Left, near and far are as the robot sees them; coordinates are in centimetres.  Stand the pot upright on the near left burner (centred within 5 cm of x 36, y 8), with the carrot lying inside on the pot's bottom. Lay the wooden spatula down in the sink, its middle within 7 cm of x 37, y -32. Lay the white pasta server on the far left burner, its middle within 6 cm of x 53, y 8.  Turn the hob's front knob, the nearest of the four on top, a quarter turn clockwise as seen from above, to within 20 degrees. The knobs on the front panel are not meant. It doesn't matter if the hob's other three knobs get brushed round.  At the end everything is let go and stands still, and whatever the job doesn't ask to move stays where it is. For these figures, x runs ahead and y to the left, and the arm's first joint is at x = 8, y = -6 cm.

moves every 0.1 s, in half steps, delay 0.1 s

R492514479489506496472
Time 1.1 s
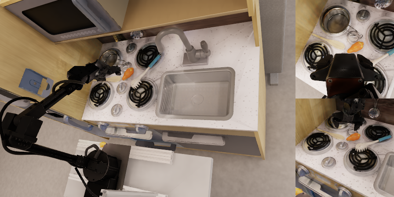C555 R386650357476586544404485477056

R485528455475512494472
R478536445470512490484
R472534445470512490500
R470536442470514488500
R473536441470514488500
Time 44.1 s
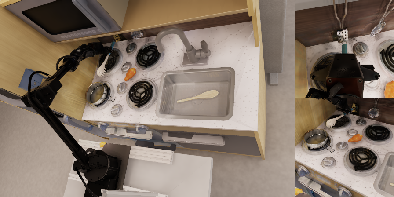C555 R374660397526576560408500540012

R477534507
R479530506498496499490
R482526503
R486520504499496497490
R486520504
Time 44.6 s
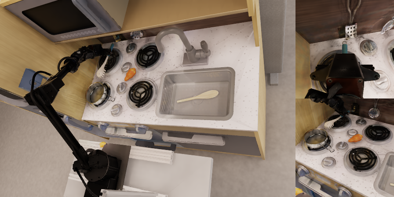C555 R370665399525576559407501538012

R486522504
R486522504500496500490
R489518503
R494512500
R496510499
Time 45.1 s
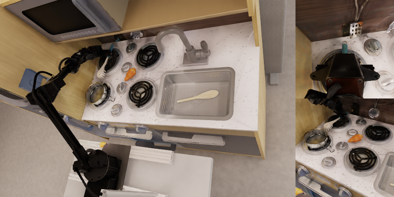C555 R368667400525576560407501537012

R496510499
R496508501
R496510499
R498508499
hold
hold
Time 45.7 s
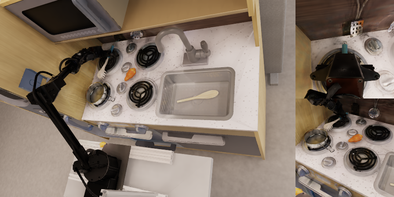C555 R368668400525577559407502537012

hold
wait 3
R500500500500500500516
R500500500500500500516
R500500500500500500513
hold
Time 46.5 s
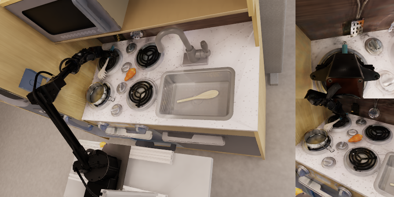C555 R368668400525577559407502536027

hold
hold
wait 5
R514472477497502503516
R527446456494504506516
R530452438488510511509
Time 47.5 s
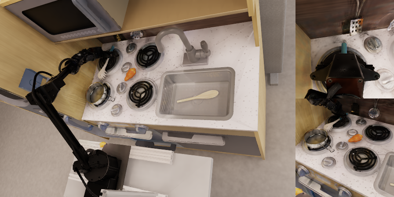C555 R368667397524578558407502536038

R530468432483516513500
R528490440482516511500
R539494443482516511500
R551494441479518514500
R553494448480518510500
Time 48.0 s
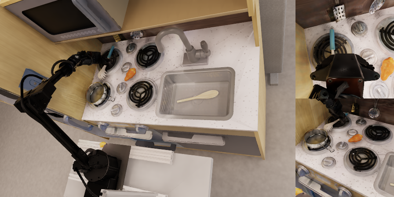C555 R373663381518589543411496545042

R562496459480518510500
R564496464479518512500
R567496469482520509500
R544494481490514505500
R533498481490510505500
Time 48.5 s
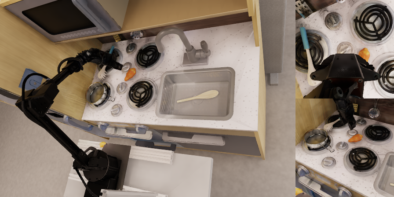C555 R386663374516595527418497557042

R530500480487510506500
R531500481490510505500
R528500484492508504500
R522502484492506504500
R517500487492506504500
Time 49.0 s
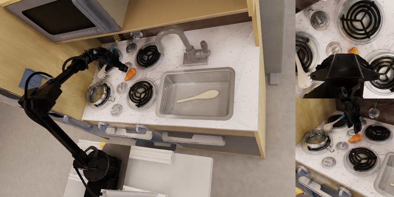C555 R391664371514597520421499561042

R517502487492506504500
R517502487492506504500
R517500487492506504500
R514500490494504504500
R508500494
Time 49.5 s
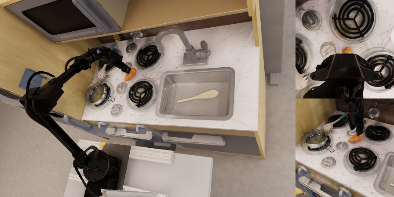C555 R394664368513598515423500564042

R504498495
R503498497
R502500494
R501500496
R503500497
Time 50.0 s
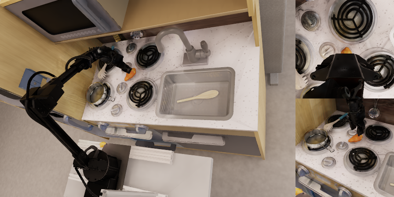C555 R395664368512598515423500564042

hold
hold
hold
hold
R499518497499500497500
R499530497
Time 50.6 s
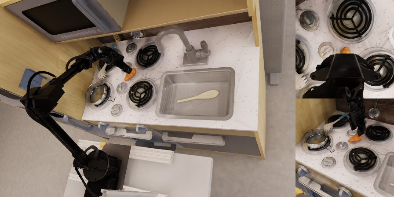C555 R395664368512598514423500564042

R497530495
R497526497
R499526497501498498500
R499526497
R501522498
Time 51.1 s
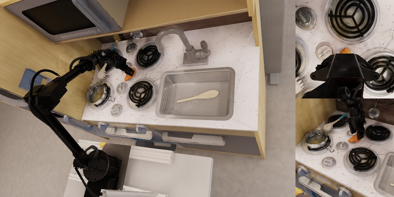C555 R395670368512598514423500564042

R500520500
R499520497499498497500
R499522496
R499518497
R499512497
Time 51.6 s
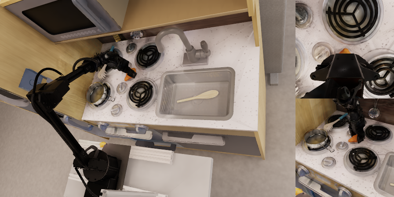C555 R395674367512598513423501564042

R500506500
R500504500
R501506498
R500504500
R499504497
hold
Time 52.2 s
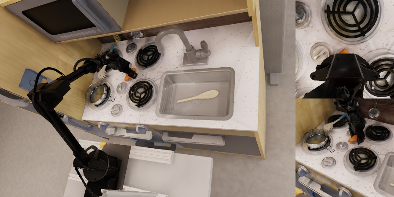C555 R395674367512598513423501564042

hold
hold
hold
hold
R500500500500498500460
R500498500500498500460
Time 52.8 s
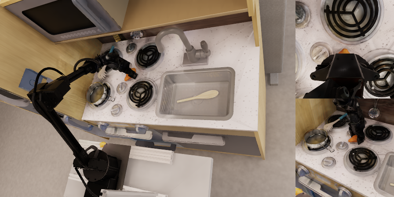C555 R395675367513598513423501564037

R500502500500498500470
R500502500500500500471
R500500500500500500471
hold
R498476506
R494450511
R498436508502502501490
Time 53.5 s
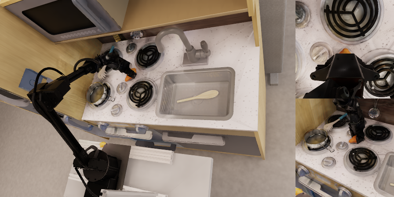C555 R395673366513599510423503564029

R501424509510504501490
R500450506508502502490
R499476504
R497490501
R497492501
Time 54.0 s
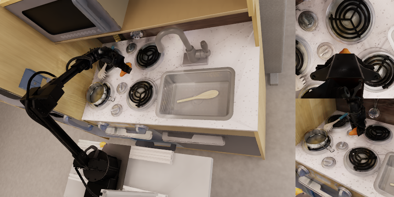C555 R396665367513598514423501564029

R497490503
R497490503
R497494501
R499494502
hold
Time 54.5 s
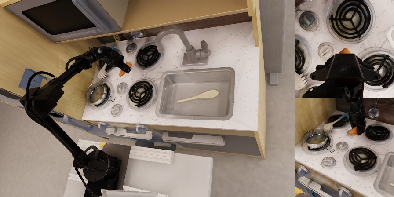C555 R395664368513598515423500564029

hold
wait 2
R487480494511500497490
R473462487521500494490
R454462479520500496490
R436474471514496496490
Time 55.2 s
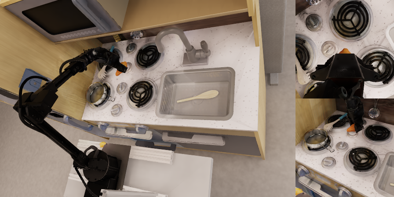C555 R391658365514596523425495566029

R439482474509496497490
R438492472505496497490
R434496470
R436500471
R432500470
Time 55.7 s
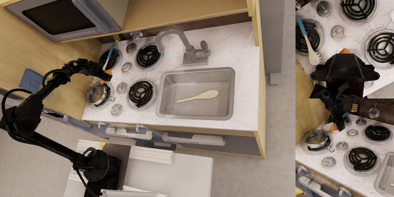C555 R378655359515595526425494566029

R431502465
R433504466498496499490
R438518472489494503490
R445528474482496503490
R458526480485500501490
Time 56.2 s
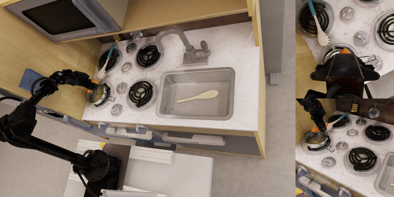C555 R362656351513596523424495565029

R475536492489500501490
R489540501492500499490
R497538503494502500490
R496530507
R496526505
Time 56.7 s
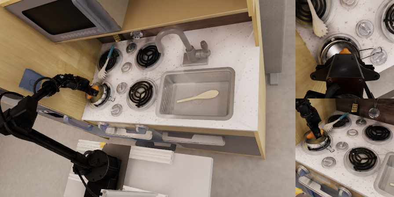C555 R359663350513598516424500565029

R498522506497500501490
R499522504
R498522506
R498524506
R499518504
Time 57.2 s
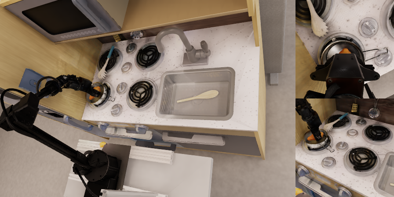C555 R358667351513598515424500565029

R499512502
R499506502
R499506502
R501508503
R499508502
R499506502
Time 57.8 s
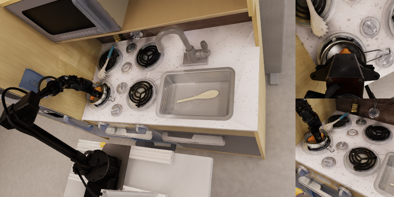C555 R358668351513598514424500565029

R500502500
hold
hold
R500500500498500499514
R501502498498500499511
R501502498498500499509
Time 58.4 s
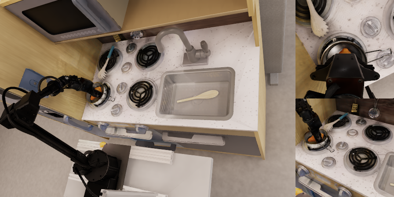C555 R358669351512598515424500565034

hold
hold
hold
R510468489
R517438478
R530440499
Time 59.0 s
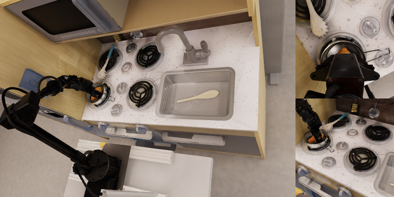C555 R358666351513598514424501564039

R536460520
R539476523
R532480523500506500500
R519488512
R513492513
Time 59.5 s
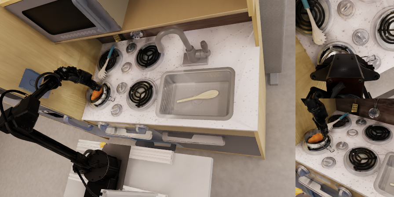C555 R365658354513598514423501564039

R510494514
R512496514
R511498512
R511498512
R509498511
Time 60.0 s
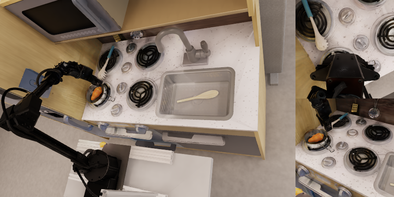C555 R367657358513598516424500564039

R509498511497502501500
R506500506
R506500502
hold
hold
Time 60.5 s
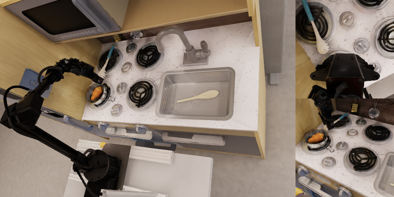C555 R368656360513598515424500565039

hold
R503502497
hold
hold
hold
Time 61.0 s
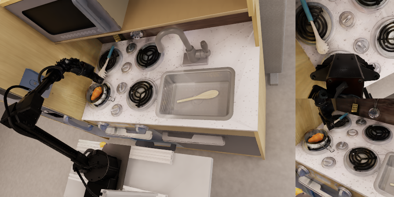C555 R368656359513598514424500565039

hold
hold
hold
hold
hold
